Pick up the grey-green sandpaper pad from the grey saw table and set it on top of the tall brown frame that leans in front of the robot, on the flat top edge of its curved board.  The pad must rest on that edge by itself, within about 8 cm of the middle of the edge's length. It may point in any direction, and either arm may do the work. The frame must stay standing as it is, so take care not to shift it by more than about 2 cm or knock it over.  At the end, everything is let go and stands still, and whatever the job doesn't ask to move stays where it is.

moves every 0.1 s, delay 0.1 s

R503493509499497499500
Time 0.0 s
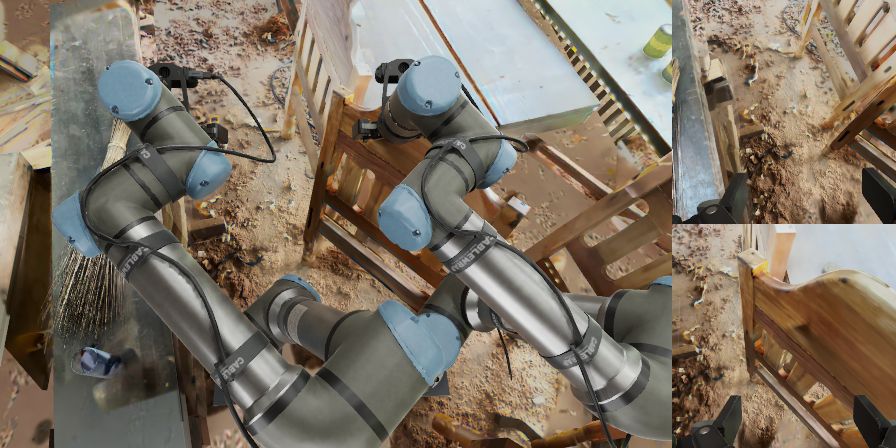C561 R529666392495588548600502506087 L432667389496588548600503503087

R506486518497493497500
R512474535495487495500
R515468545493483494500
R518463552492481493500
R517463552492481493500
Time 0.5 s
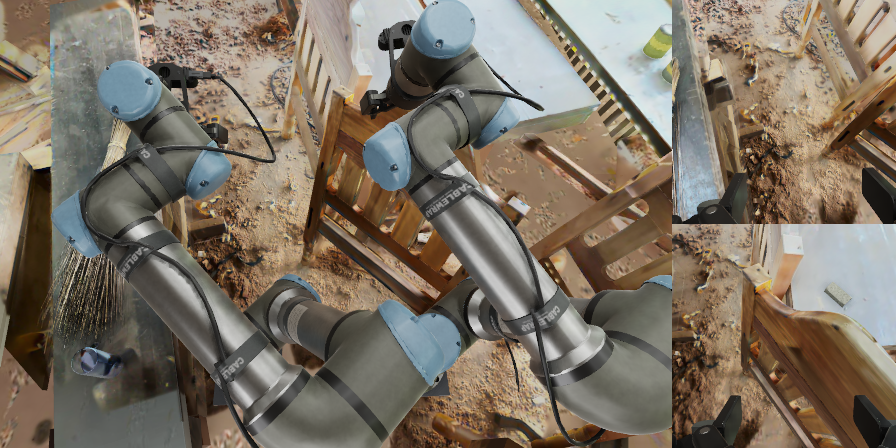C561 R533657405494591541597496523087 L432667389496588548600503503087

R518464551492482493500
R518464552492482494500
R515470543493485495500
R512476535495487496500
R506489518497493497500
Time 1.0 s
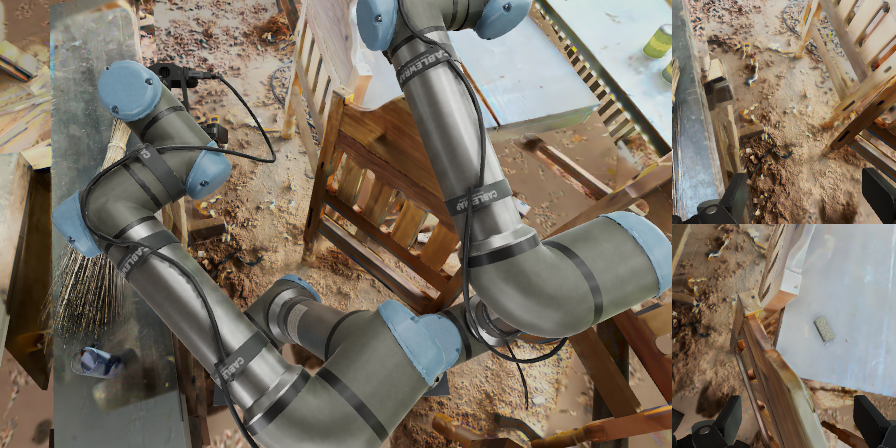C561 R540641427494596529587491549087 L432667389496588548600503503087

R503495508499497499500
hold
hold
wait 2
R500509507499499499500
R501532525496495497500
